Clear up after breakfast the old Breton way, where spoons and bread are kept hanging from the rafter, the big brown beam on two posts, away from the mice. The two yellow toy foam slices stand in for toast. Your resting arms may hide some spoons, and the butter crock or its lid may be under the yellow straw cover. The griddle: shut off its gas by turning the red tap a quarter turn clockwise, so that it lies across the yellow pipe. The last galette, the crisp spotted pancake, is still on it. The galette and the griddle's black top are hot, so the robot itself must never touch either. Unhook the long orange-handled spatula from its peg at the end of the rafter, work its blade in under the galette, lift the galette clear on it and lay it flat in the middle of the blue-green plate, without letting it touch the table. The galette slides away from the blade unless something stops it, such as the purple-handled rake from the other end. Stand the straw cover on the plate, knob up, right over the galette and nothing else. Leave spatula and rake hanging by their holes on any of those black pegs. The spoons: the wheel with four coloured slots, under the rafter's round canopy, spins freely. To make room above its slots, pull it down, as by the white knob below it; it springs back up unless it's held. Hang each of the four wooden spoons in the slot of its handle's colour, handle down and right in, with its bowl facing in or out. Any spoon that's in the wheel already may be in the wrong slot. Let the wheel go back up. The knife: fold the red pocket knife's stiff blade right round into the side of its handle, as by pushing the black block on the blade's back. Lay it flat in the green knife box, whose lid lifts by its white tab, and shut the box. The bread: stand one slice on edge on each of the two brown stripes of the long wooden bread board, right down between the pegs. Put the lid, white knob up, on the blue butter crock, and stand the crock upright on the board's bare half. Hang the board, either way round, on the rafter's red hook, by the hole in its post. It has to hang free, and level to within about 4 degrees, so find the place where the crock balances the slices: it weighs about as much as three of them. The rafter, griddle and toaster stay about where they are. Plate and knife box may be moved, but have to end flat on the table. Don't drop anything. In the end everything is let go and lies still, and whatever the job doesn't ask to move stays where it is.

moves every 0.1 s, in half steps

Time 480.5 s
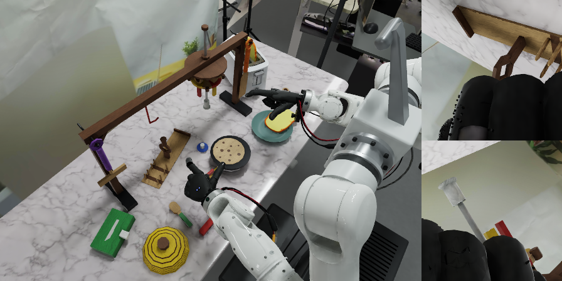C554 R543707434422517440562510422091e673690399 L494723379537543582407521531093e561693264

R488508489503494490500 L489508474493496505491
R477518479507486483500 L479516446484492510491
R473512474508484484500 L477518441483490511500
R474514477507484483500 L477516441483490511494
R471516474506484480500 L477520436481490510493
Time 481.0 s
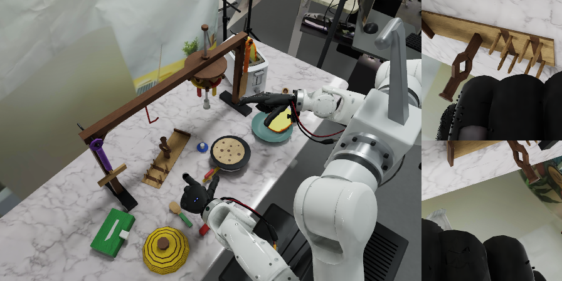C554 R537711429433531433572504430091e669692407 L489727367527556578404517521079e563688259

R474514477507486483500 L477518441484492510500
R473516474507486483500 L477516441483492511494
R471520474507484481500 L474518437480490512493
R474516477507484483500 L478518443484490510500
R473516479507484483500 L479516441484490510494
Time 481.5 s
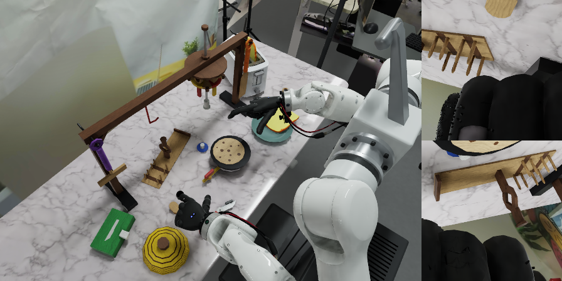C554 R531716423449545427580495441091e660695416 L483731352515569571401510511069e565683254

R472520476508484480500 L475520435480490512493
R474518477507486481500 L477518441483492511500
R472518476507486483500 L477518441484490510494
R470520475506484480500 L475520435481490510493
R472518476507486483500 L477520441481492510500
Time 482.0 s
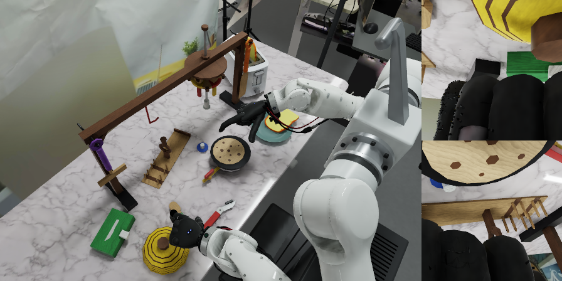C554 R524721417468557425586484451091e646698424 L477736337503580560400502502056e567678251

R468520474508484480500 L488512467490494506500
R464528465509478473500 L497502489
R458526464509476473500
R459528465510478472500
R461530466510478472500
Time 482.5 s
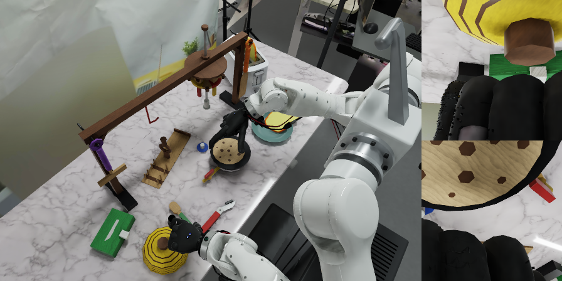C554 R515727408497568426588467466091e623699430 L476737334500582557400500500056e568678251

R459530465510478472500
R460532468510478472500
R460532468510476472500
R465530473512480472500
R469526477509484478500
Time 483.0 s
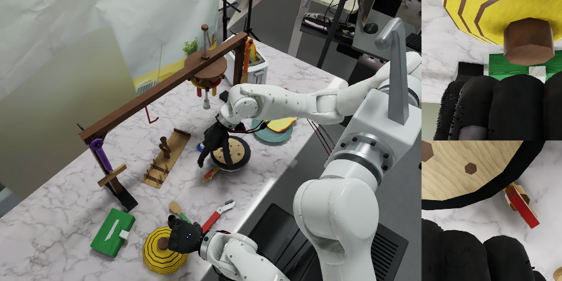C554 R506734399527571435583449478091e599695428 L476737334500582557400500500056e568678251

R476522481507486481500
R489514492504492488500
R490510493503494490500
R490512493503494490500
R488510489505492491500e466478500
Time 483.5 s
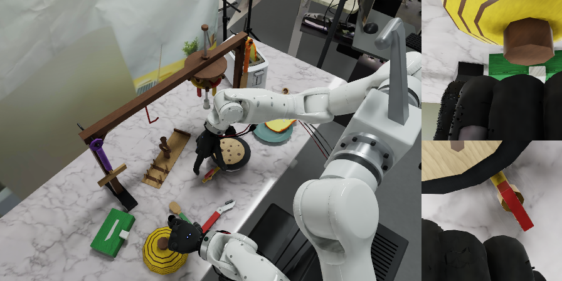C554 R502737396539570440579441483091e588690425 L476737334500582557400500500056e568678251

R490510493505494491500e471478503
R489508494504494493500
R491510491502494492500
R492510494504496493500
R496506495503496495500
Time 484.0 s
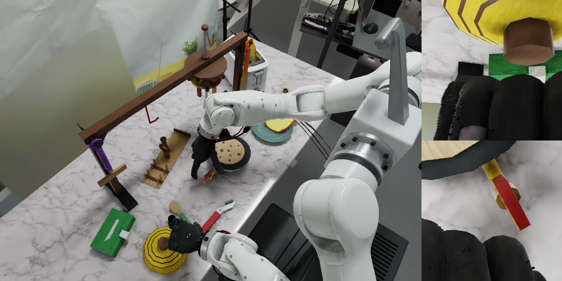C554 R500739394546569443576437485091e582686424 L476737334500582557400500500056e568678251

hold
hold
hold
hold
R517492502513490498500 L476502485487502500500
R534486504522480496500 L452502471472504501500
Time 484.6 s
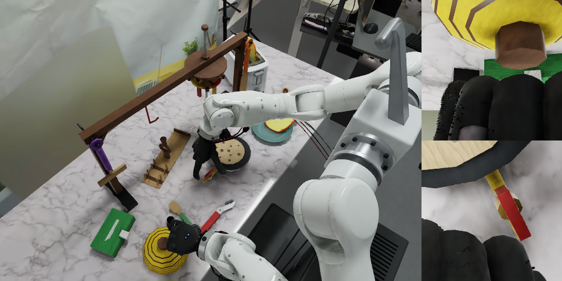C554 R502739395550571450575436485091e581685424 L474737332501586552400501501056e565677250

R538480502527476496500 L435496464467506503500
R538480504529476497500 L438498463468504501500
R530494502523480499500e497482523 L442504468470504502500
R521508502517484498500e494480524 L449508473474504502500
R506526510512492499500 L469528491484502501500
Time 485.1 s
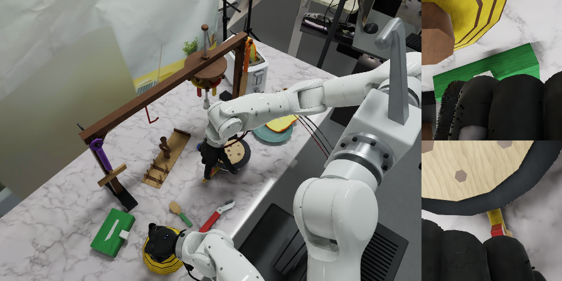C554 R510738396559577474576437485091e580682428 L460739324501596528400500505056e549675249

R495538509 L485544503493500501500
R485528512 L497544510
R480512512e479480501 L500534509
R475500518e478474504 L500518504
R475500526 L501506503
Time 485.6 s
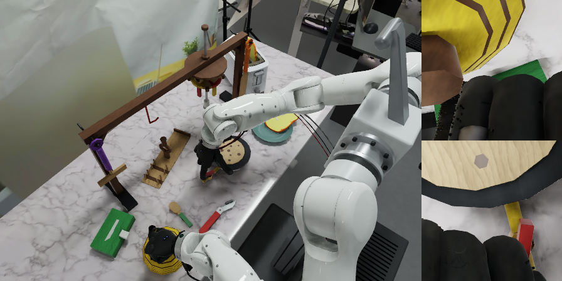C554 R505742399559577475576437486091e578680428 L459746325501597526400500505056e547678251

R486502518
R493500514
R494500515
R493500517
R495500518e494484512
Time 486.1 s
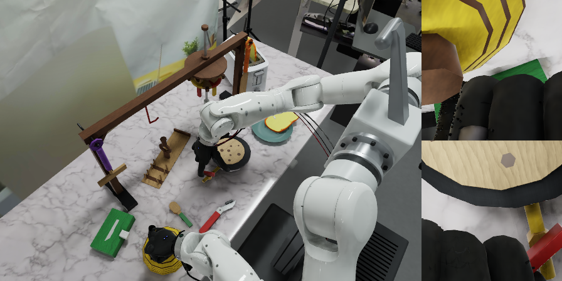C554 R503742402559577475576437486091e577678428 L459746325501596526400500505056e547678251

R500498518e498484517
R503500520
R505502512
R504500505 L500500500500500500460
R502500501 L500500500500500500460
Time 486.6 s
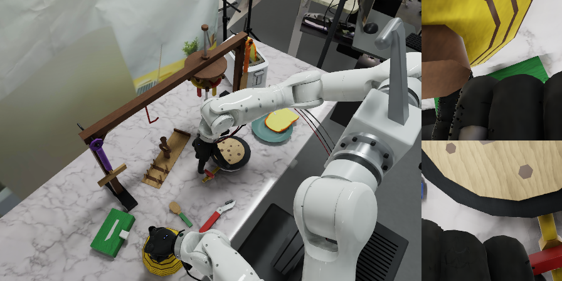C554 R503742404559577475576437485091e577677431 L459746326501596527400500505034e547678251

L502504496498500499471
L502504496498500499471
L501504498498500499471
hold
hold
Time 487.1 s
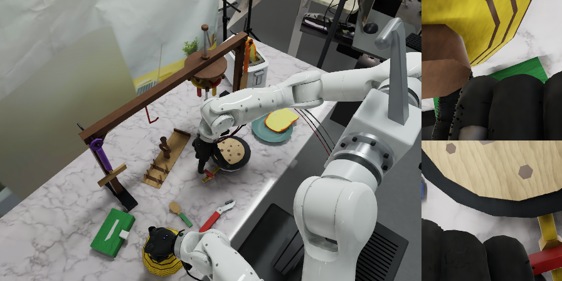C554 R503742404559577475576437485091e577677431 L459746325501597526400500505033e546678251

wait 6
R504500502 L501474498
R504500505 L501444498
R503502504 L497422501
L496422500
R494474490 L493432478
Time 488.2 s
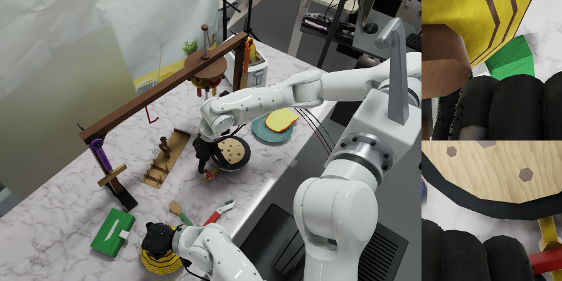C554 R504741404559577475576436485091e577676432 L459733324502597525400501505033e547673248

R487446477 L489440460501498503490
R494434495e491468522 L484458440
R507442517500502504500e509470543 L483474433502494501490
R519452537504502505500 L483482425502492501490
R510470514 L487486455
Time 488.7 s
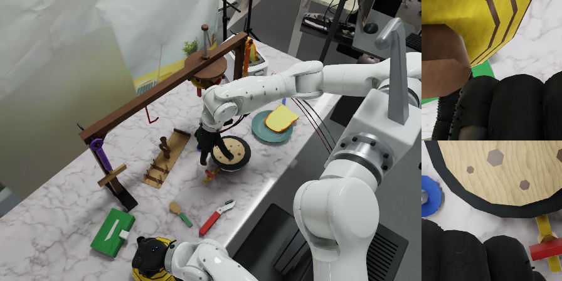C554 R506729407559577475576437484091e578671438 L456726310501597526400501501033e555668244

R517478523501502507500 L482494457499492502490
R531478543501504507500e543482556 L477500449499490502490
R541476555503504508500e553476564 L471504435501486503490
R520482531503502508500 L481500459502492501490
R525490526501502507492 L477506461500490500490
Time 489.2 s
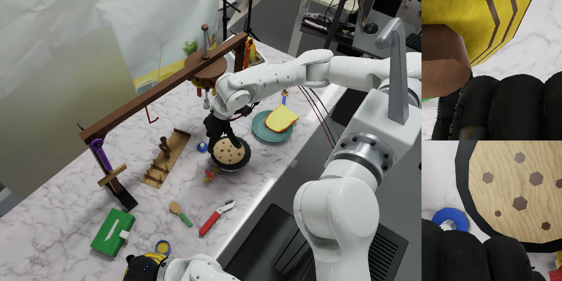C554 R514725416554580475578441480089e588668448 L451727298499597526400501493033e557669244

R538494540502504510492 L469512452499484502490
R549496553502506510500e569482550 L460516443501480503490
R527496526501502507500e540478532 L475510466502488501490
R525496529503502508500 L473512466502488501490
R538500540503504511500 L464518456501482503490
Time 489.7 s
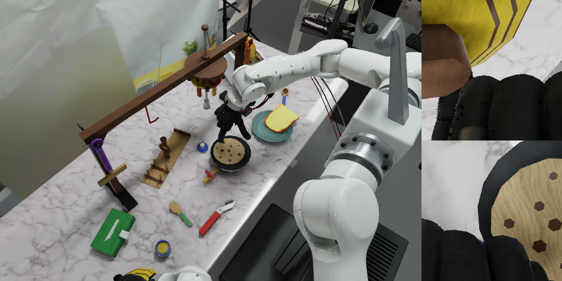C554 R524725427548584474581446476084e601665457 L444731287495597525402500479033e555671246

R549504553504508509500 L458522446501478503490
R529500526501504507500 L471512469501488503490
R528500528503504508492 L479514480501492503490
R538502540503504511492 L481524481500492500490
R548506550503506511500 L479530475500490500490
